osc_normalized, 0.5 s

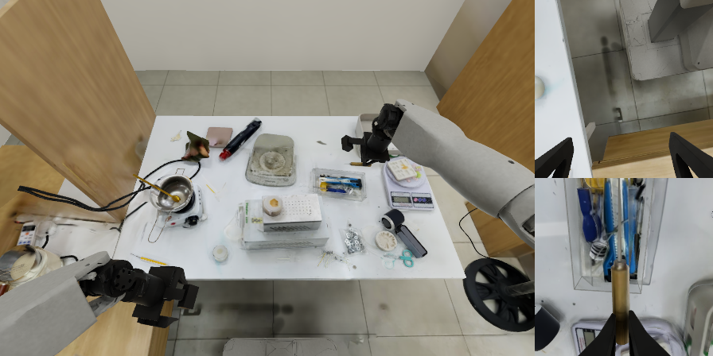R 669 -269 147, 2 6 -100, 100 -7 2, 10. L 251 268 172, -6 -34 -94, -99 16 1, 74. Base. Head 0 58. Camera 160 59 856, 53 0 -85, -1 -100 0

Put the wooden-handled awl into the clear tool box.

[0.048, 0.060, -0.090, -0.006, 0.018, -0.085, 1.00, 0.000, 0.000, 0.000, 0.000, 0.000, 0.000, -0.65, 0.000, 0.000, 0.000, 0.000, 0.000]
